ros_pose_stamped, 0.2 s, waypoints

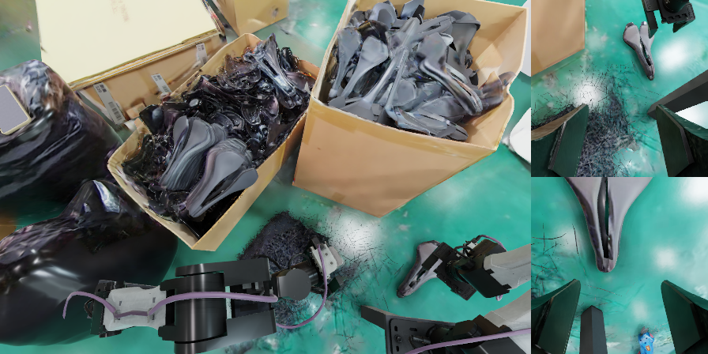R 144 -518 173, 9 -33 -94, -66 -73 19, 84. L 136 -138 371, 42 -86 -30, -84 -50 23, 70. Camera 96 10 1063, 37 9 -93, 10 -99 -5
right_pose: {position: {x: 0.1439, y: -0.5177, z: 0.1730}, orientation: {x: 0.925, y: -0.340, z: 0.099, w: 0.140}}
right_gripper: {position: 0.0838}
left_pose: {position: {x: 0.1359, y: -0.1382, z: 0.3713}, orientation: {x: 0.731, y: -0.337, z: 0.461, w: 0.372}}
left_gripper: {position: 0.0696}

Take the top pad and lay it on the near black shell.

right_pose: {position: {x: 0.1600, y: -0.5329, z: 0.1843}, orientation: {x: 0.918, y: -0.338, z: 0.135, w: 0.154}}
right_gripper: {position: 0.0845}
left_pose: {position: {x: 0.1359, y: -0.1384, z: 0.3712}, orientation: {x: 0.731, y: -0.338, z: 0.461, w: 0.373}}
left_gripper: {position: 0.0701}
